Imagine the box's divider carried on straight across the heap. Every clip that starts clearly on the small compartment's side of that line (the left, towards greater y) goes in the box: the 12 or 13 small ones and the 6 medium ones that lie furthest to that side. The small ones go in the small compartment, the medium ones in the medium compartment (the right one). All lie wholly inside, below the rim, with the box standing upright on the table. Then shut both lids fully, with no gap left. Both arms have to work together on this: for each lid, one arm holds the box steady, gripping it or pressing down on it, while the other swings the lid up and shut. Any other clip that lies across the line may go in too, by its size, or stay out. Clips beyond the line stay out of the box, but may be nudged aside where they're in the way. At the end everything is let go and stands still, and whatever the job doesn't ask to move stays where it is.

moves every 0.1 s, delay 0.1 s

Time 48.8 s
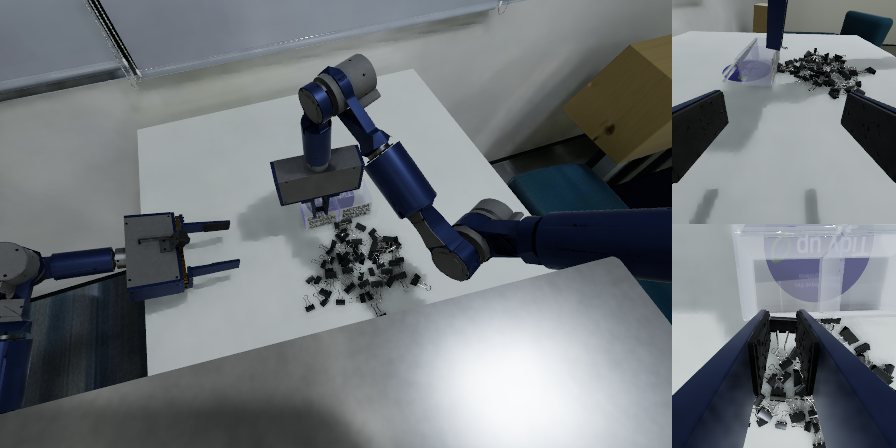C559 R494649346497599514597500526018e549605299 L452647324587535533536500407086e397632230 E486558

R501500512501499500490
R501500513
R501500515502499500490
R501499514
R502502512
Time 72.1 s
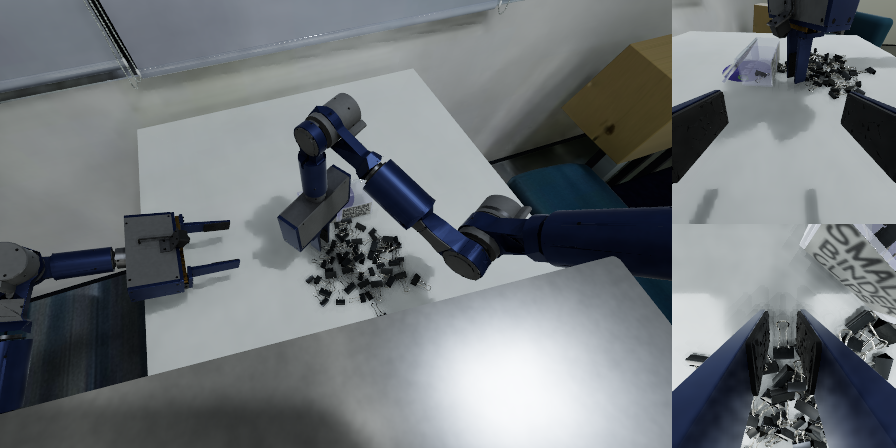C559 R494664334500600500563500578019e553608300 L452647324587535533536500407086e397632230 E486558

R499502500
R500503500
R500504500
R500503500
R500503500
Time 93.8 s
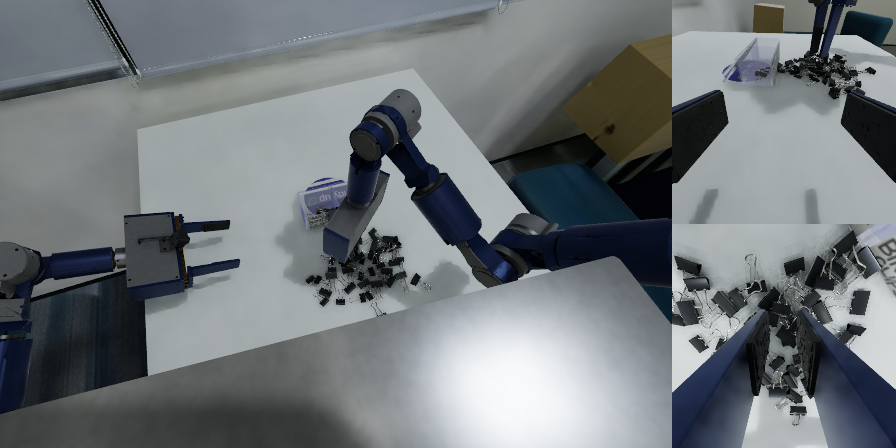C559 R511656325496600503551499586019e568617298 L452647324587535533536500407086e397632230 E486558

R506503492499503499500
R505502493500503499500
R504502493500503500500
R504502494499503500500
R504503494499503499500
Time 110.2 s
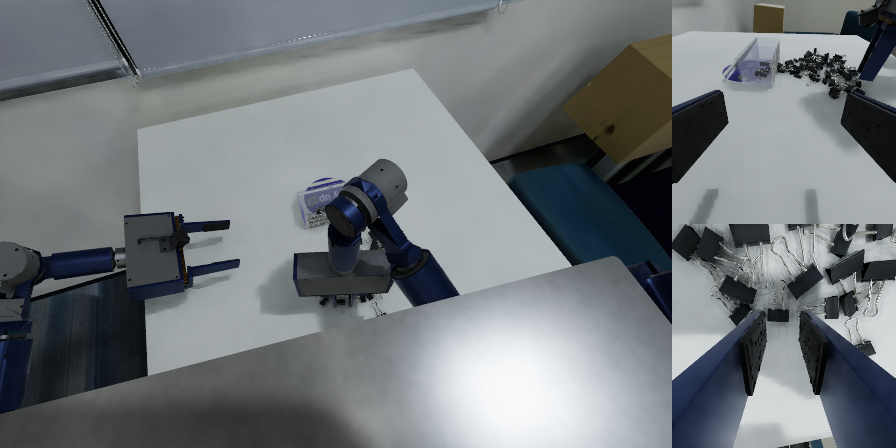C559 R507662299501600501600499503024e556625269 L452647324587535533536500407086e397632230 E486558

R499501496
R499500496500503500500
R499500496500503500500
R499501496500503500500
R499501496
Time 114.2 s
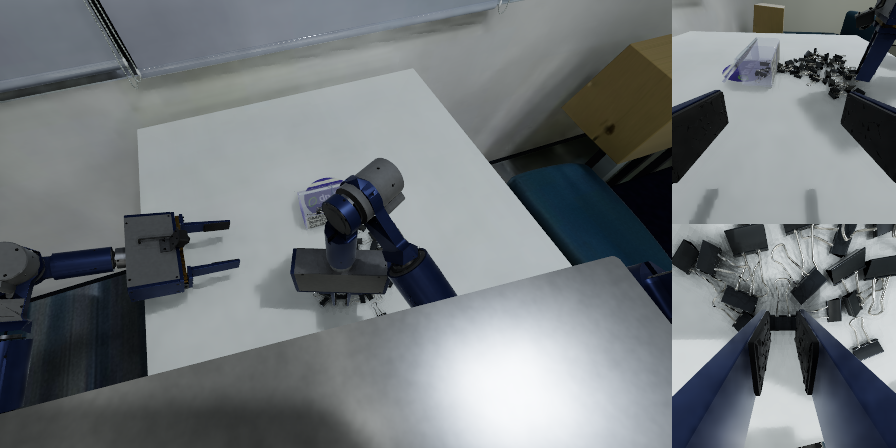C559 R505660301501600501600499496017e554623270 L452647324587535533536500407086e397632230 E486558

R494465525
R496479515
R499494504
hold
hold
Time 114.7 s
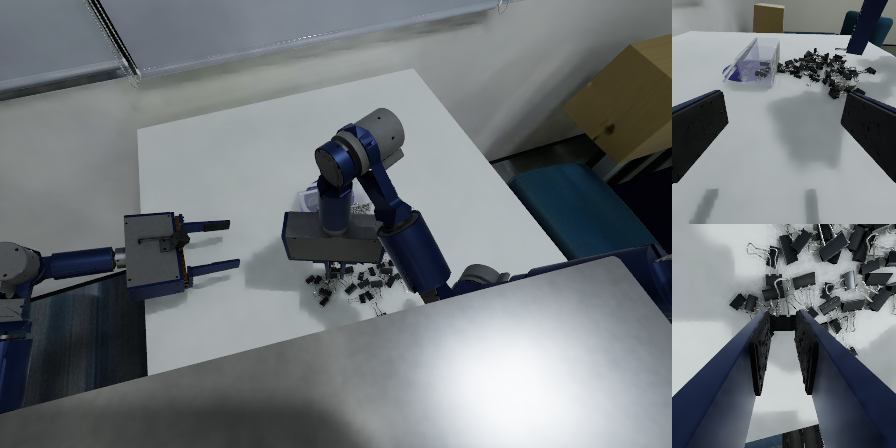C559 R503650309500600501600500495017e548617278 L452647324587535533536500407086e397632230 E486558

hold
R499499506501493500490
R498499512502487500490
R497500514503486500490
R497500514503485500490
R498499514503485501490
R498499514503485501490
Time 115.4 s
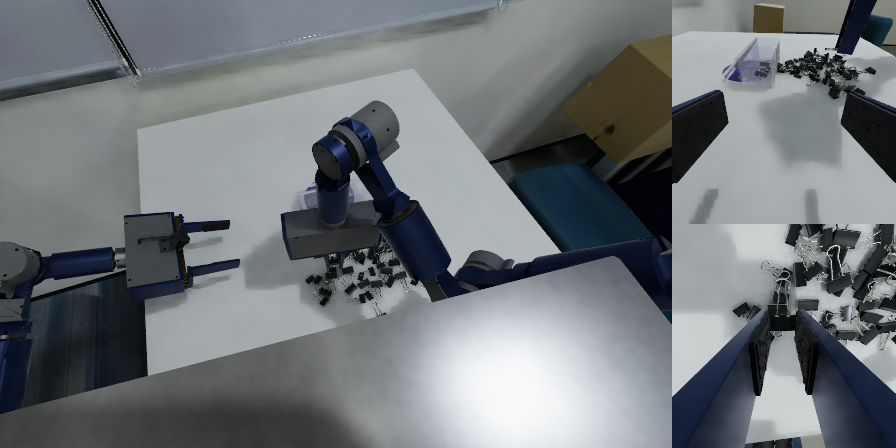C559 R502650314499600505598500519017e550617283 L452647324587535533536500407086e397632230 E486558

R498500514503485501490
R498500514502485501490
R498499514502485501490
R497499514503486501490
R497500514503486501490
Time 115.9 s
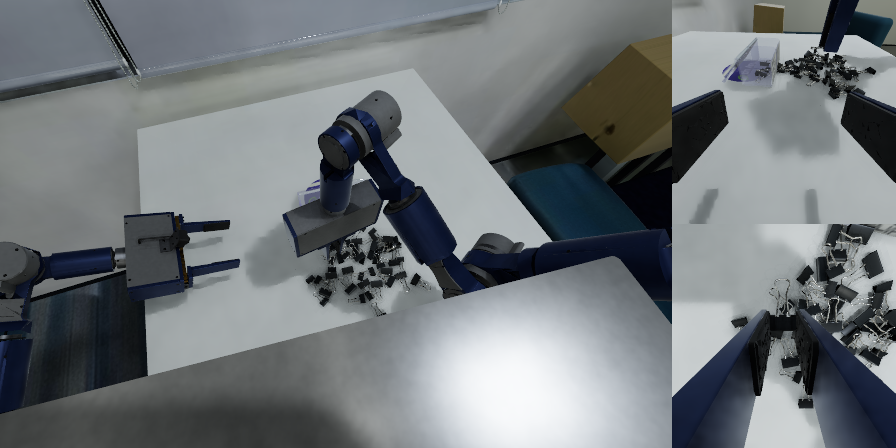C559 R501649322495599509588500547017e554616290 L452647324587535533536500407086e397632230 E486558

R498500514503485501490
R498499514502485502490
R498499514502485502490
R498499514502485502490
R498500514502485502490
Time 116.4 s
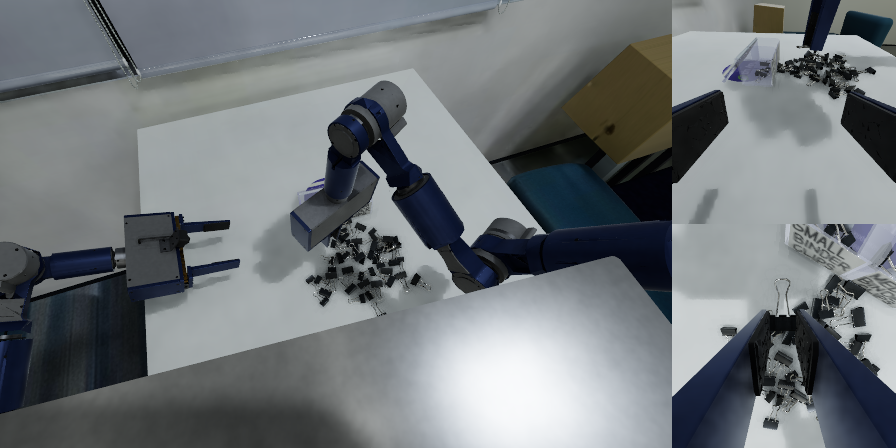C559 R499649329490599511571500570017e559615296 L452647324587535533536500407086e397632230 E486558

R498500514502486502490
R498499514502486502490
R497499514501485503490
R497500514501485503490
R498499514502486502490
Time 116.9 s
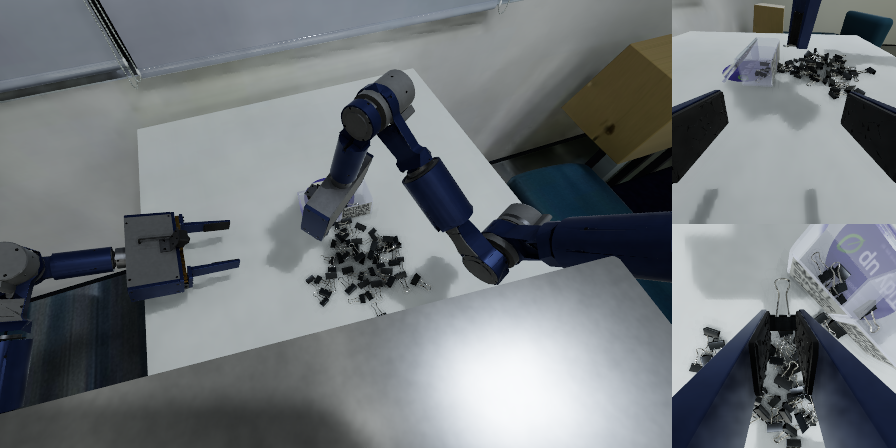C559 R498649336482598510548500588017e564613301 L452647324587535533536500407086e397632230 E486558

R498499514501486502490
R498499514501485503490
R498499514501485503490
R498499514500485503490
R498499514500486503490
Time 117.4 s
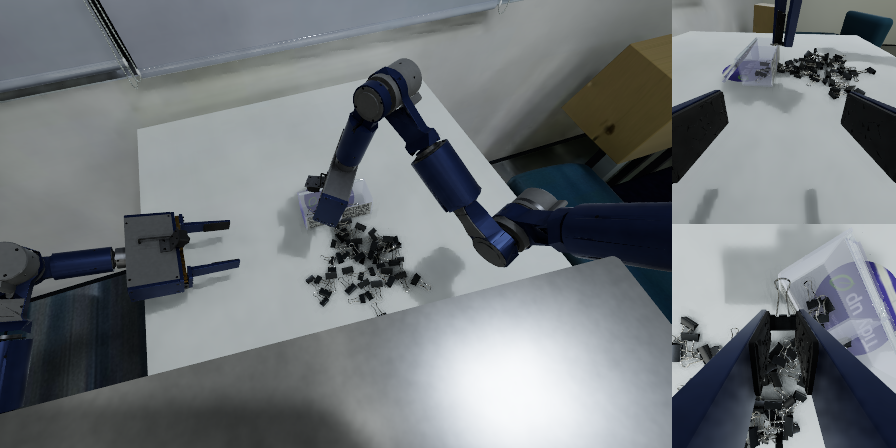C559 R496649343475597506521500598017e568610307 L452647324587535533536500407086e397632230 E486558

R498499514501486503490
R497499513500485503490
R497500513500485503490
R497499514500486503490
R498499514500486502490
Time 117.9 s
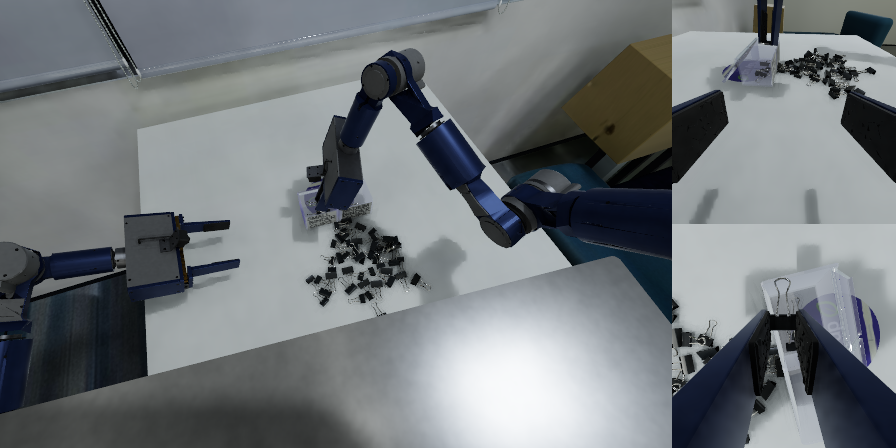C559 R495649350469595498492499600017e570605312 L452647324587535533536500407086e397632230 E486558

R498500513499486502490
R498505509499490502490
R499509506500494502490
R499511503500497501490
R500513501
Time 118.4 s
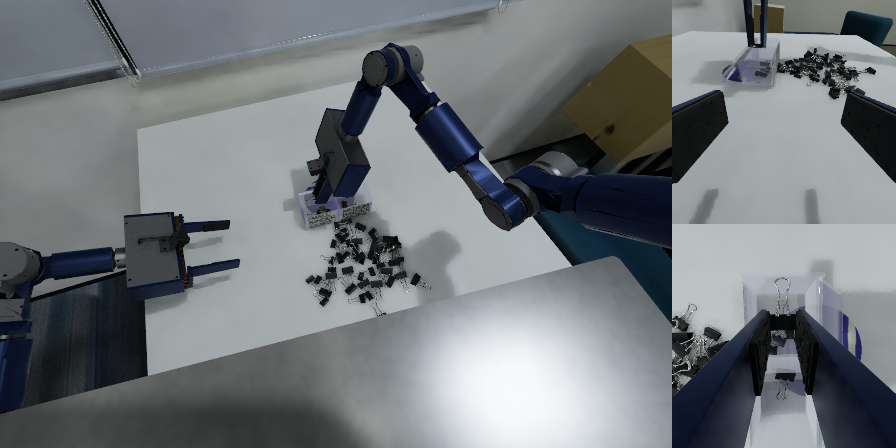C559 R494651355467594492474499596017e570601316 L452647324587535533536500407086e397632230 E486558

R500514500
R500514500
R500510500
R500508500
R500507500
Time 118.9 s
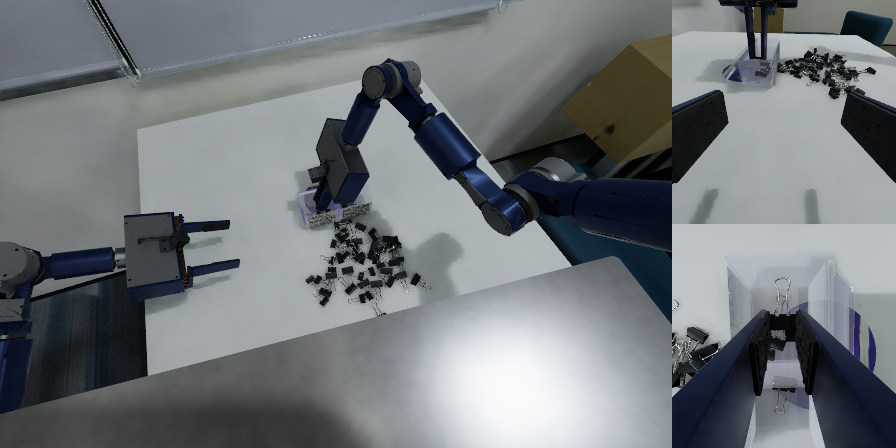C559 R494657356467594491474500597017e570602315 L452647324587535533536500407086e397632230 E486558

R500506500
R500503500500500500514
R500501500500500500507
hold
hold
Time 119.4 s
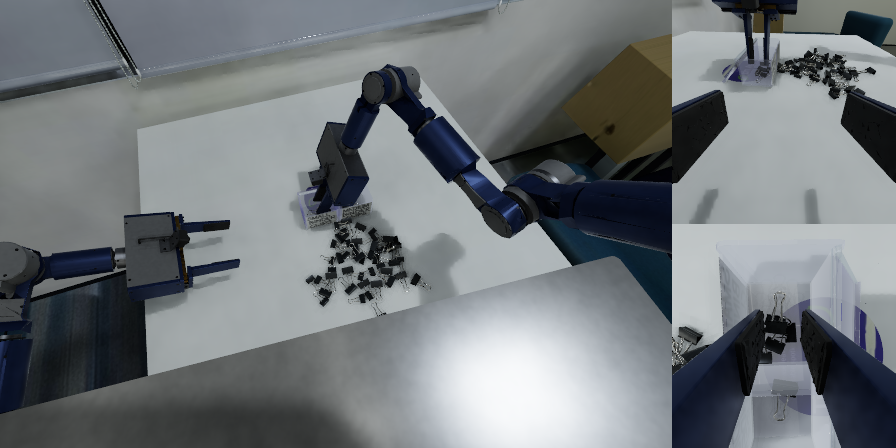C559 R494659356467594491474500597026e570603315 L452647324587535533536500407086e397632230 E486558

hold
hold
hold
R500488500
R500477500
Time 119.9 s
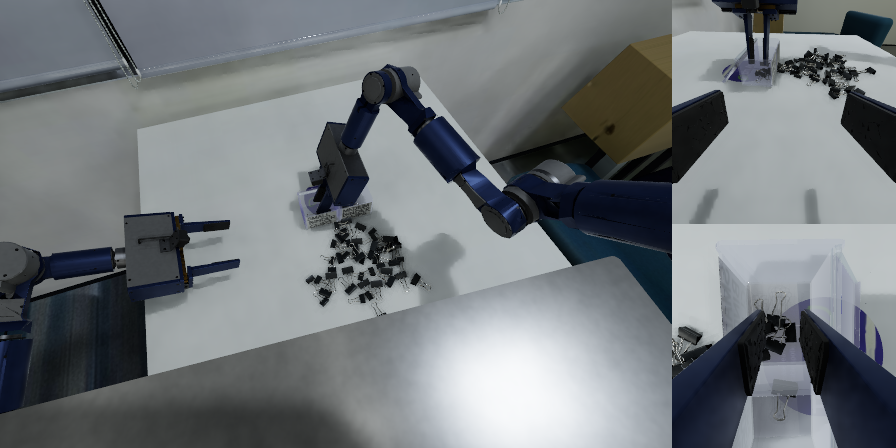C559 R494659355467594491473500596024e570603315 L452647324587535533536500407086e397632230 E486558

R500473500
R500473500
R500484501
R500495501
hold
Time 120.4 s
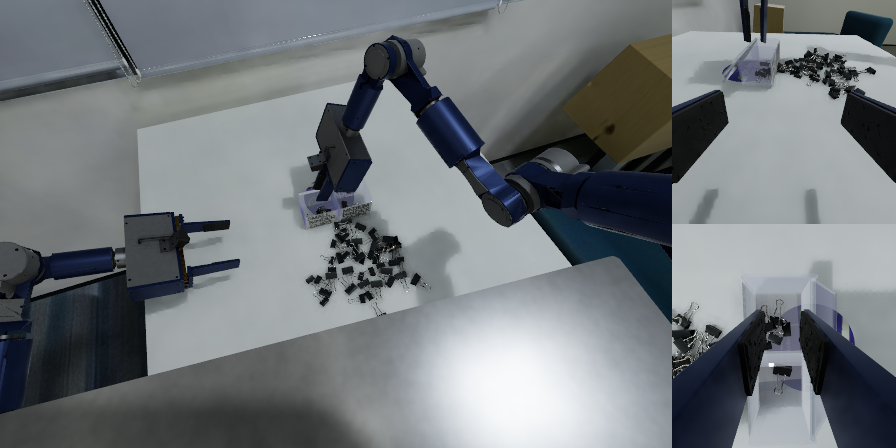C559 R494648356467594492473499596024e569600317 L452647324587535533536500407086e397632230 E486558

hold
R499500494500502500506
R499501488500504500506
R499501486500505500500
R500501485500505500500
R500501486500505500500
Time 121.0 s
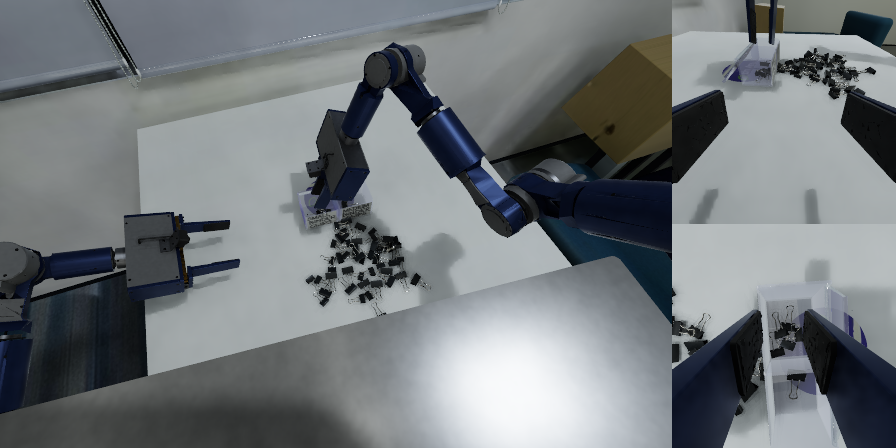C559 R494648351466594494479499598030e570603314 L452647324587535533536500407086e397632230 E486558

R499501486500505501500
R499501486500504501500
R500502488500504500500
R500502488500504500500
R499501486500504500500
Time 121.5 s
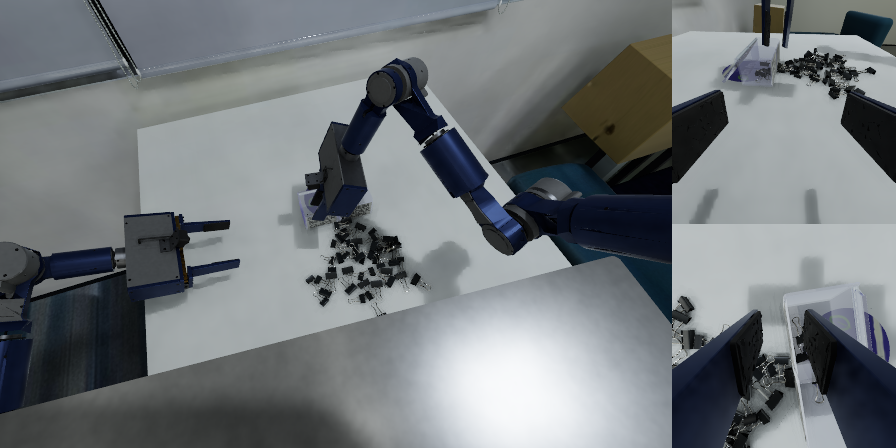C559 R493649344465594497488499599030e571609310 L452647324587535533536500407086e397632230 E486558

R499501486500505500500
R499501487500505500500
R500503487500504500500
R500504487500504501500
R499505487500505501500
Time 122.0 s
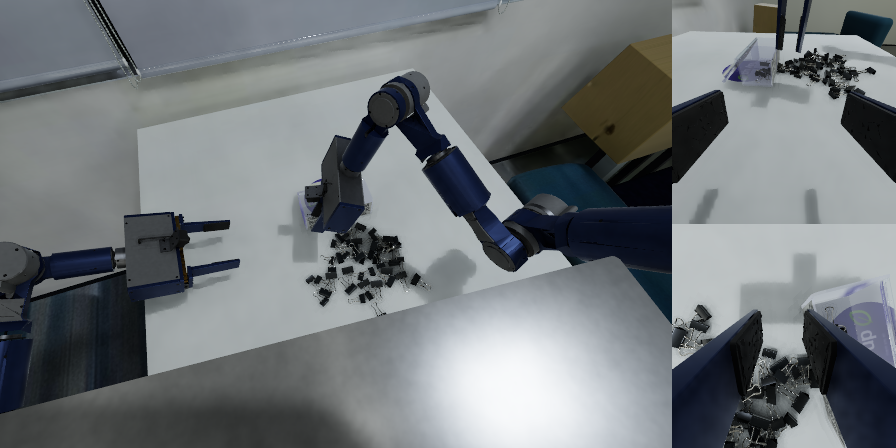C559 R493650337465594500497499600030e572614305 L452647324587535533536500407086e397632230 E486558

R499505488500505500500
R500505488500505500500
R500505487500505500500
R499505487500505500500
R499505487500504501500
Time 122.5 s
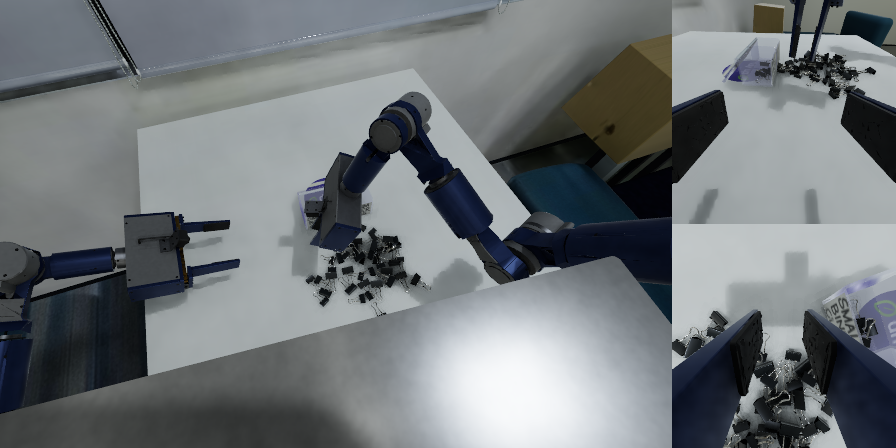C559 R493653331465593503506499600030e573618299 L452647324587535533536500407086e397632230 E486558

R499505487500504501500
R500505487500505500500
R500505487500505500500
R499505489500504500500
R499504490500504500500
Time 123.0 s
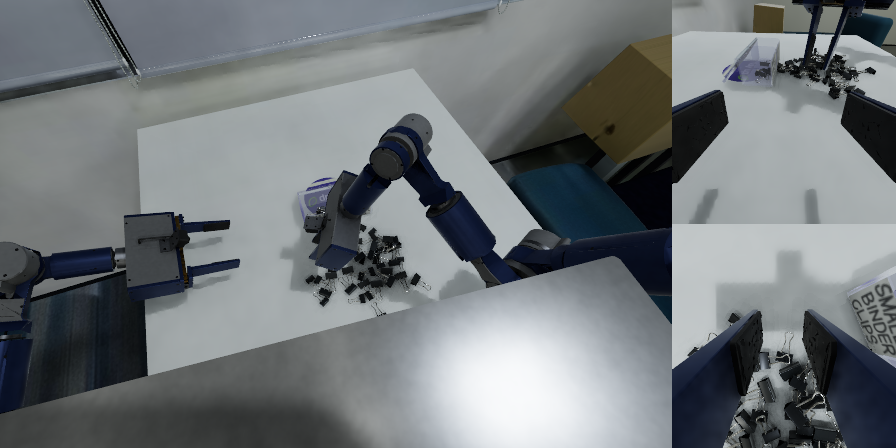C559 R493656324464593506515499599030e574622293 L452647324587535533536500407086e397632230 E486558

R499503491500504500500
R499503491500503501500
R500503492500503501500
R500503493
R500503494500502500500
